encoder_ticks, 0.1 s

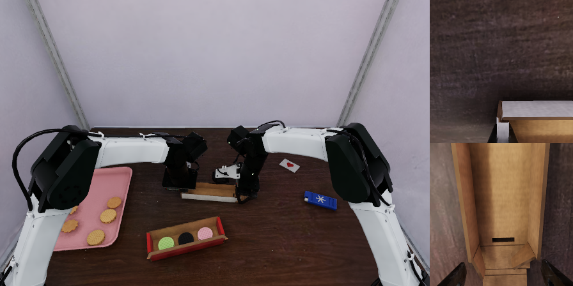R joints 39 131 104 -55 -8 -47, 352 -91 24, 1 19 -98, 100 -8 -1, 72. L joints -42 127 97 -47 -10 -37, 367 104 24, 27 0 -96, -8 -100 -2, 8. Camera -161 -2 665, 77 0 -64, 0 -100 0
2487,3534,3227,1418,1952,1519,72,1566,3496,3147,1511,1931,1626,8

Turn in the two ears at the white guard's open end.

2487,3529,3227,1425,1951,1525,72,1566,3496,3147,1511,1931,1626,0
